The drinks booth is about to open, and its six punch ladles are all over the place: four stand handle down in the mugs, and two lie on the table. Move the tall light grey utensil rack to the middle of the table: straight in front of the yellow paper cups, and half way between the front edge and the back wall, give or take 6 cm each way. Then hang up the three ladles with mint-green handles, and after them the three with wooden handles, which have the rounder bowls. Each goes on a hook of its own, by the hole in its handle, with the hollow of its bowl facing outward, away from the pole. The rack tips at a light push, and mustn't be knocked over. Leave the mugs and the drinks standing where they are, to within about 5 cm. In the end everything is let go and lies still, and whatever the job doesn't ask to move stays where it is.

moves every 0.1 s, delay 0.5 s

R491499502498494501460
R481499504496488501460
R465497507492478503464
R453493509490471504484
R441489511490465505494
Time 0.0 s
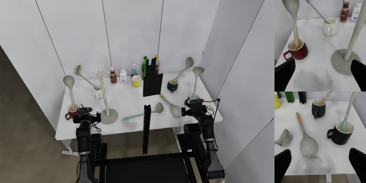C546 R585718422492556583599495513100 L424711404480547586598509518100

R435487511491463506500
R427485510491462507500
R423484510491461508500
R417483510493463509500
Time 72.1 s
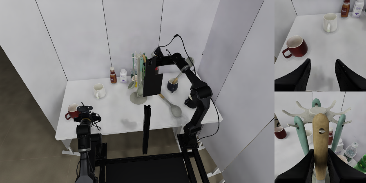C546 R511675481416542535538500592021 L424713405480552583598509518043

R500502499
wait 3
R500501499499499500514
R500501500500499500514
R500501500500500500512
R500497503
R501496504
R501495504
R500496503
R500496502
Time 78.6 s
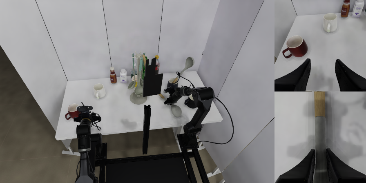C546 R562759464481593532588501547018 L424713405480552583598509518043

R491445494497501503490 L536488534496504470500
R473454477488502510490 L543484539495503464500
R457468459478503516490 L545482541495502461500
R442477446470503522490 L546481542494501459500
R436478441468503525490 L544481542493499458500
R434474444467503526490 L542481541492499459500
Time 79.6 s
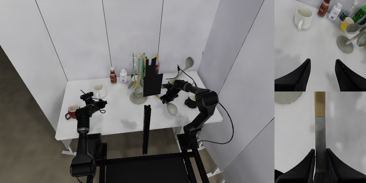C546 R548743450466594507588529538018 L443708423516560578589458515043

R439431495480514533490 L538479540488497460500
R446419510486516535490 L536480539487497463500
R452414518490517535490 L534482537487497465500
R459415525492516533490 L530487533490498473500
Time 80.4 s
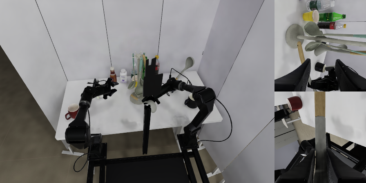C546 R507716432416549476553584485018 L467696450559542569525410534043

R493478501500500507490 L504498501
R498486498502498504490 L504499500
R499489496502498503490 L504499500
R499489496502498503490 L503499500
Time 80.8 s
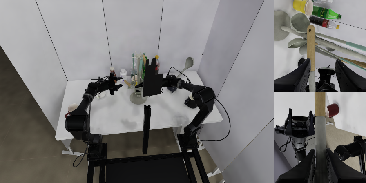C546 R495694440402519489521593470018 L474694459565535568505409542043

R499488496502498503490
R500490495502498502490
R500492495502498502490
R500495496
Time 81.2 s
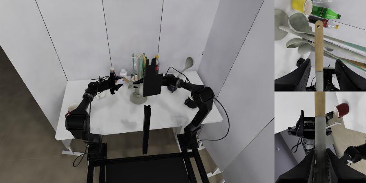C546 R492689442401513492515593466018 L474694459565534568504409542043

R500496497
R501497498
R501498499
hold
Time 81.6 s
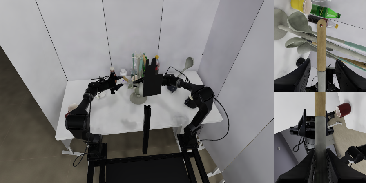C546 R492688442401511491513593467018 L475694459566533567504409541043

hold
hold
hold
hold
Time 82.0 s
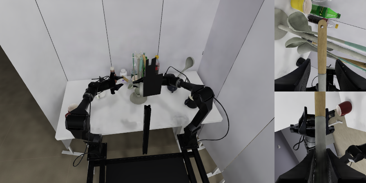C546 R492687442401510490513594467018 L475694459566533567504409541043

hold
L504502504499499502500
L508503508499498504500
L509505512498496507500
L508507515497494509500
L508508516498494507500
L509509517498495505500
L508508516500497503500
L507507515
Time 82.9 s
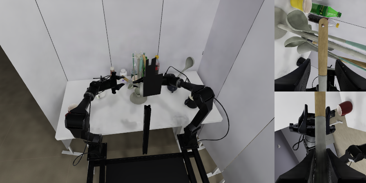C546 R492687441401510490513594468018 L477694460565535567506409542043

L503504510501498500460
L501501506501499500460
L499499503501499500472
L499500501500499500480
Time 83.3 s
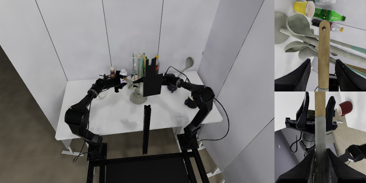C546 R492687441401510490513594468018 L481697465560542568511411545043

L498500501500499500480
L498500502500499500480
L499500501
hold
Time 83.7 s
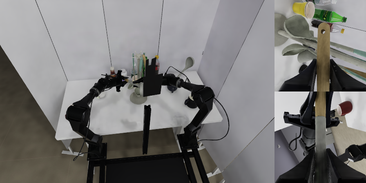C546 R492687441401510490513594468018 L483698468559542569511411545021

L499500501
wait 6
R500500500500500500527
R500500500500500500527
R500500500500500500521
hold
L501499498
L501499498
L501500498
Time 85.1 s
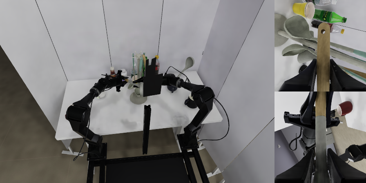C546 R492686441401510490512594468031 L482698468559542569511411545021

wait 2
R513500501
R526498501
R539501506502504496500 L498496500504499505490
R546507510503508492500 L496492502509498509490
R546517520506517484500 L492485505517496516490
R545525528508523479500 L488477507525495521490
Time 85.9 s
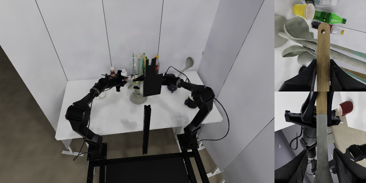C546 R492686441401509490512594468043 L482699468558542569511411545021

R546531536509528475500 L487470509531495523490
R549534542510530474500 L487466509534496523490
R553535545510531473500 L489466507536498522490
R556535546511532473500 L490466506536500522490
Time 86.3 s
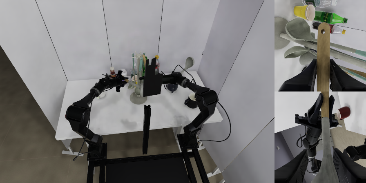C546 R504685445401513497514595472043 L482699468556544570516411542021

R561534547512532474500 L493464504537502521490
R565533548514532474500 L495463503538504521490
R569532549516531475500 L498462499537508521490
R572530550517530475500 L500462496536510521490
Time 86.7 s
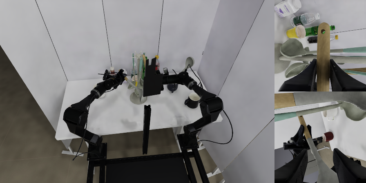C546 R517693455410535525530593478043 L478692471544535583540410517021

R575529550520527476500 L502463493535513521490
R575528550521525476500 L504465490533515522490
R572528547520521478500 L506468487530519523490
R550520533514512485500 L508479489520515517490
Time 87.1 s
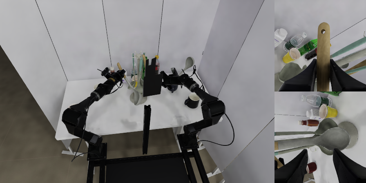C546 R534704470436552557548585477043 L475684474539515591562423486021

R549518532515508487500 L509480488518516518490
R550519533517503491500 L509483488517518522490
R554523537519500492500 L508483488518521527490
R547522534518495498500 L514492490514520525490
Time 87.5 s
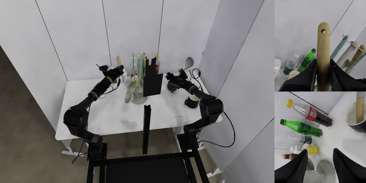C546 R557714487470549582562575478043 L472674474548495588576452456021

R540519532516491501500 L518500494510517522490
R527514529513491504500 L521508502504511513490
R515507529511491504500 L522512508501506507490
R505501520508494503500 L517510507500503502490
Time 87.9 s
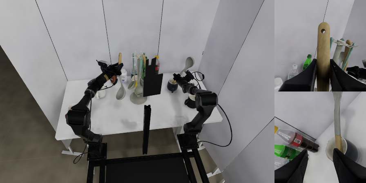C546 R576721500488538592570569481043 L473667472563491577575481437021

R499499511505495502500 L510505504
R498498504503497501500 L504501502
R497498502502498501500 L502499501
R498498501502498501500 L502500500
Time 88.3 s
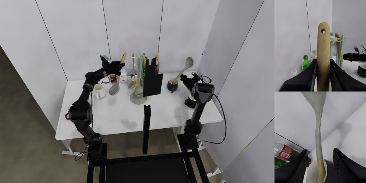C546 R590729511483525595571571494043 L477666472575499566566504425021

R498499501 L502500500
R498499501 L502500500
hold
hold
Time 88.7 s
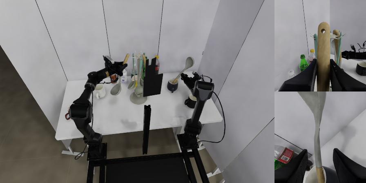C546 R591729515480521596570572499043 L480668473576500564564504424021

hold
hold
hold
R499501508501499501500 L503502504
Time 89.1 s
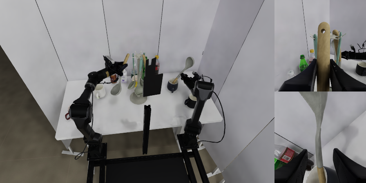C546 R591729515478519596569572501043 L481668473577500564564504423021

R497501516503497501500 L506504508
R495501522503497500500 L508505510
R493501524503497500500 L509506509
R492501522 L509504507
R492502519 L508504506
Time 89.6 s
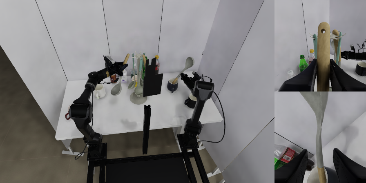C546 R591729515478519596569573502043 L481668473577500564564504423021

R495502511500499500460 L507503505
R498502505499501500460 L507503504
R500502502498501500471 L507503504
R500503500498501500488 L508503504
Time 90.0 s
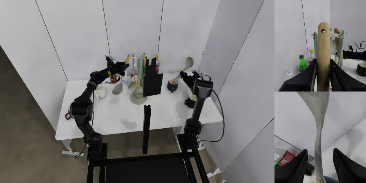C546 R590729522476515596568573506043 L483670476577500564564504423021

R500503500498501500488 L507502504
R500503500498501500488 L507503504
R500503500 L506503503501500499490
R499503500 L506503503502500497490
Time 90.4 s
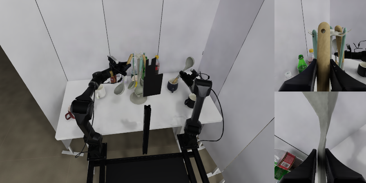C546 R588729526474514596568573508013 L486671478577501564564504423021

R499503500 L506503503502500495490
R499502499 L507505503502500494490
R499502499 L507506502502501494490
R499502499 L507506501502501494490
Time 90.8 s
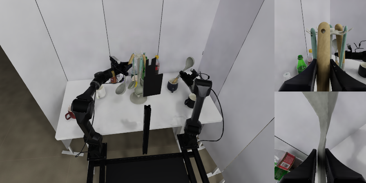C546 R589729526474514596568573508013 L488672479577500564564504423021

R499502499 L505505499501501496490
R499502499 L503504498
R499502499 L502503497
R499502499 L502503497
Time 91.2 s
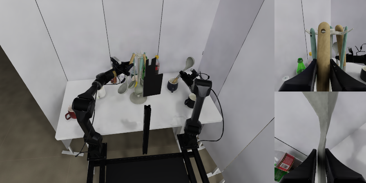C546 R589729526475515596568573506013 L490673481576495565565504424021

L502503496
L502503496
L502503497
L502503498
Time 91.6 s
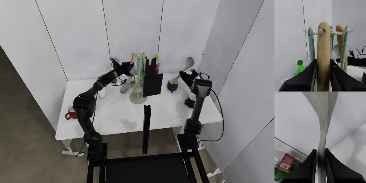C546 R589729526475515596568573506013 L491673482575491566566504425021

L501502498
L501502499
L501502499
L501502499
hold
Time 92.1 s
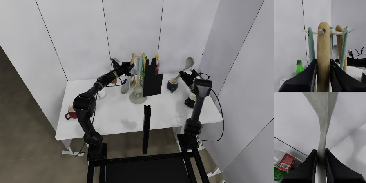C546 R589729526475515596568573506013 L491674482575490565566503425021

hold
hold
R503488501 L500501500500500500514
R506474503 L500501500500501500514
R510456506 L500501500500500500512
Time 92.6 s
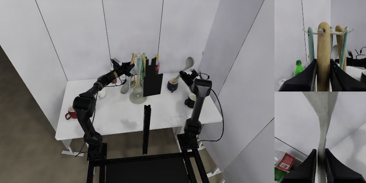C546 R589729526475515596568573506013 L492674482576490565565502424021

R512438509503500501490
R515422511506500502490 L487500493
R516415511508500501490 L476502485
R507433495502507503490 L473505472505501504510
R499451478496514505490 L476507462510503509510
R488480458488518500490 L499515458518508517505
